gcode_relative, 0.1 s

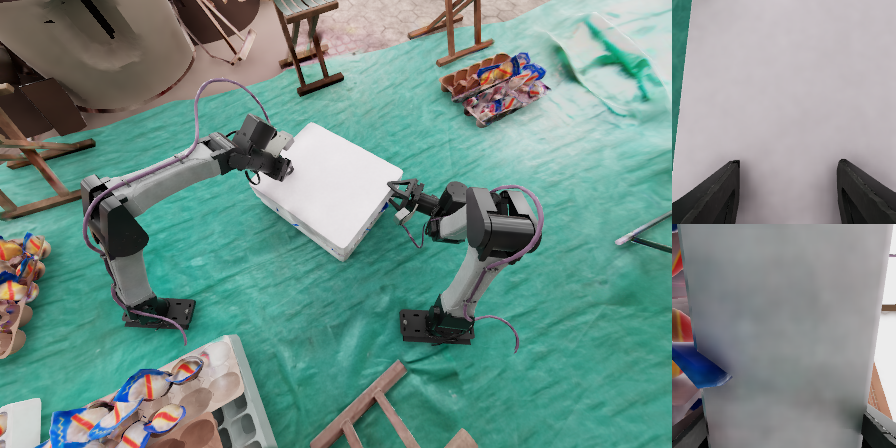R 377 -271 116, 41 91 -6, 3 5 100, 62. L 436 63 145, 45 -31 -84, -51 -86 4, 49. Camera -20 -137 788, 38 4 -92, 5 -100 -2

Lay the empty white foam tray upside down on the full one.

T1 G91 G1 X0.0 Y0.0 Z0.0 A0.0 B0.0 C0.0 S55.1
T2 G91 G1 X0.9 Y0.7 Z-0.3 A0.0 B0.0 C0.0 S50.0
